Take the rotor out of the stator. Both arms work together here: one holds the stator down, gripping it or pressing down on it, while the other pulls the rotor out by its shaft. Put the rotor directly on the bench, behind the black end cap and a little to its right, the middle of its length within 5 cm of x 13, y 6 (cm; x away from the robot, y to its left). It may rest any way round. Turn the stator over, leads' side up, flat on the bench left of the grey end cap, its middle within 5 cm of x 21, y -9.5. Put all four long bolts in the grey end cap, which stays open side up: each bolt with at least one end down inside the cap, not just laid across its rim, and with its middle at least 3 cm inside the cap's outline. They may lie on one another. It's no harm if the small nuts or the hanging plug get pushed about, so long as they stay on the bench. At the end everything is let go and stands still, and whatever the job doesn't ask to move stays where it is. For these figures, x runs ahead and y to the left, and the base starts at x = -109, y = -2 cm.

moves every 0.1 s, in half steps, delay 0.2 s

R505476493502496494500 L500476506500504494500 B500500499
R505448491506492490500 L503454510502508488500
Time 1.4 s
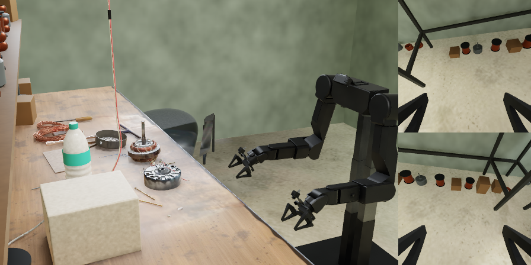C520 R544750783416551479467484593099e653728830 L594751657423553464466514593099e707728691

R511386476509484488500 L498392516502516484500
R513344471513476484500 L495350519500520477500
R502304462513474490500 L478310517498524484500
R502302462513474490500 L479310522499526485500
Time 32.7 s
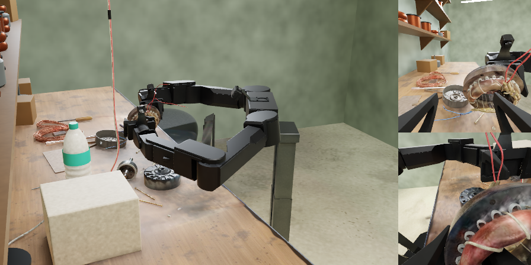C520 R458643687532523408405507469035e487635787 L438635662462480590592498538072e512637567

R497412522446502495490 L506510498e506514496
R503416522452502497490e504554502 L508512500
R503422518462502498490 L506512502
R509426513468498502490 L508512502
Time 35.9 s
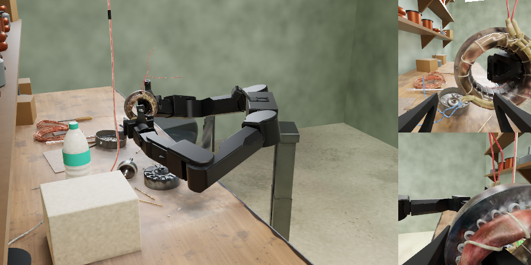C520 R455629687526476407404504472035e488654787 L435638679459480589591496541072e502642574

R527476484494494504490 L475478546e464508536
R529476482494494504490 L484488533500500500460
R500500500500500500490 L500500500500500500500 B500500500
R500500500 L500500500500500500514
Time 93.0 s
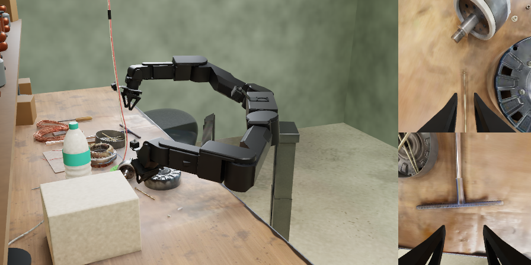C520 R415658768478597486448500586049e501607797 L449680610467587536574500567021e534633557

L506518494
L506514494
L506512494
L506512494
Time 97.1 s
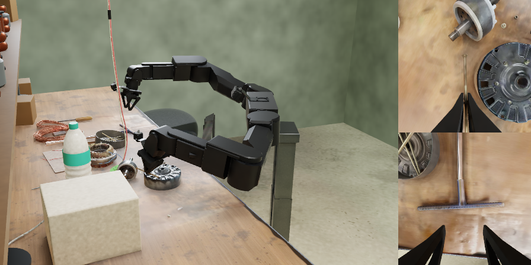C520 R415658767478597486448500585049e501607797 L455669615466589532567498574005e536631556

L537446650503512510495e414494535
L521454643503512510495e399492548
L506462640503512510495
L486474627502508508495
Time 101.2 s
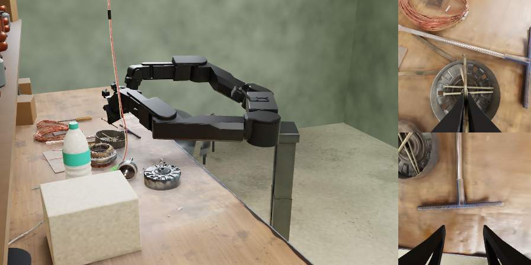C520 R415658767478597486448500585049e501607797 L401662723456580541567500574005e470628642

L502572500
L500542498496500500514
L500526496496500500510
L500516498496500500508
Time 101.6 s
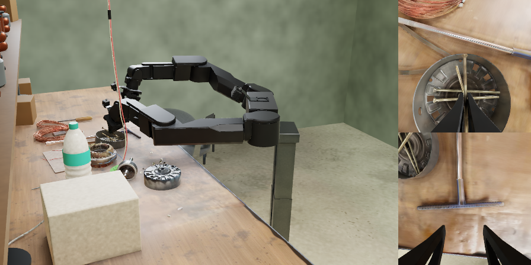C520 R415658767478597486448500585049e501607797 L401674724457581540567499574006e470633643

L500516498
L500484498
L502452498
L520424493500500502508e503474480
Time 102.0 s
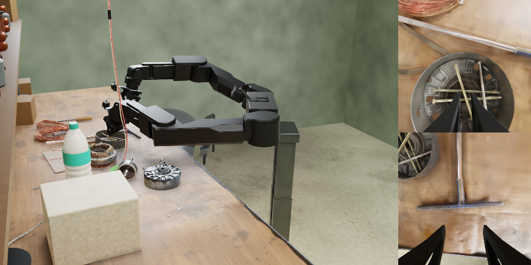C520 R415658767478597486448500585049e501607797 L401674724457581539567500574014e470633643

L537398488502500504508e504466462
L575404485502506506521
L592416472500506506518
L593432478500510504521
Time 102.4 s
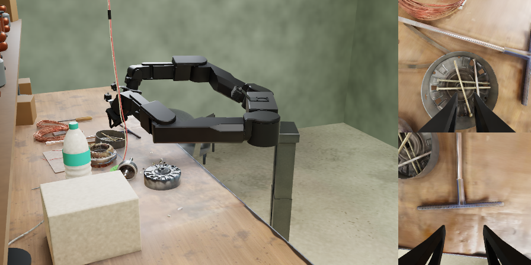C520 R415658767478597486448500585049e501607797 L407661721457582538565499576028e470629639

L579442489498510506513
L552462495498506506506
L532474496500506504500
L512486493
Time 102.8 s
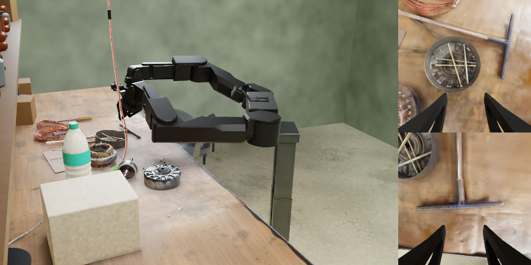C520 R415658767478597486448500585049e501607797 L421652718457581539567500574048e472626630

L503490492
L502490494
L502490494
L502490494
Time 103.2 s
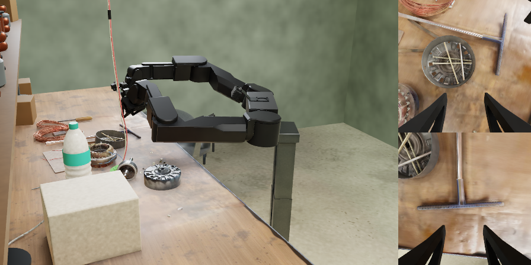C520 R415658767478597486448500585049e501607797 L422651718458582539568500574048e472625628

L502490494
L502490494
L502492496
L502494498
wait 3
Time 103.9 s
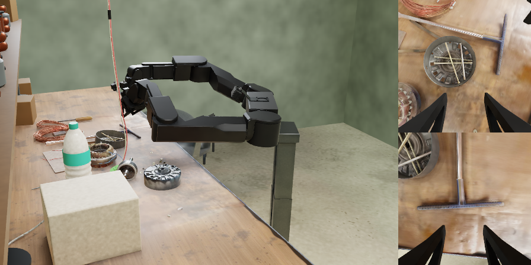C520 R415658767478597486448500585049e501607797 L422650717457581539568500573048e472624628

hold
hold
hold
hold
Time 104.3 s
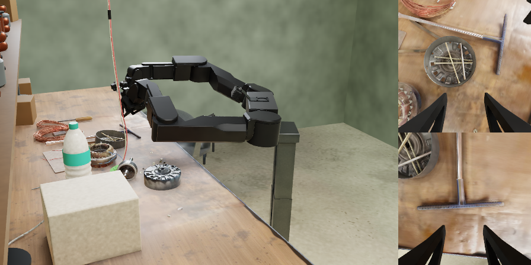C520 R415658767478597486448500585049e501607797 L422650717457581539568500573048e472624628

hold
hold
hold
hold
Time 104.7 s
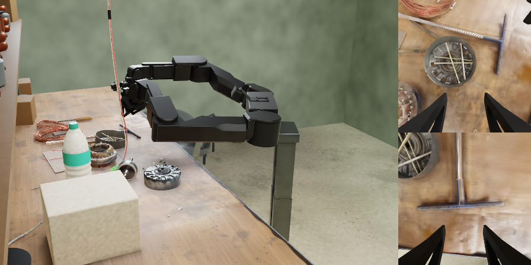C520 R415658767478597486448500585049e501607797 L422650717457581539568500573048e472624628

hold
hold
hold
hold
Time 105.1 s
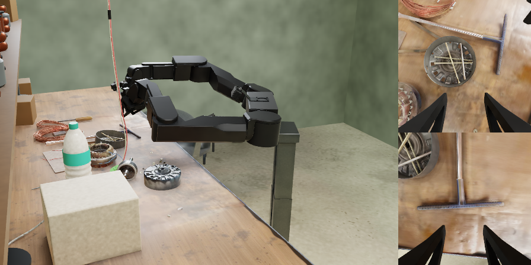C520 R415658767478597486448500585049e501607797 L422650717457581539568500573048e472624628

done
